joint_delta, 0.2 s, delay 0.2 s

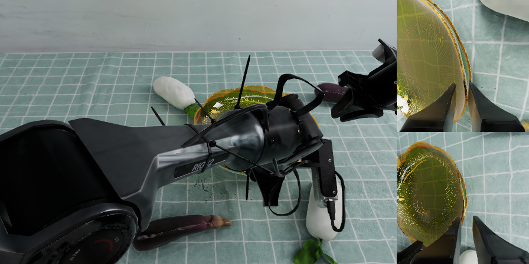R joints -3 117 -88 35 54 -16, 462 -219 102, 27 45 -85, -2 -88 -48, 14. L joints -52 126 -98 25 49 25, 364 -63 58, 45 -2 -89, -89 1 -45, 14. Camera 1 46 521, 70 0 -71, 0 -100 -1

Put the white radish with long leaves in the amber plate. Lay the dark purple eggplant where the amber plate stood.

R515455562472469527519 L496478502487533514499
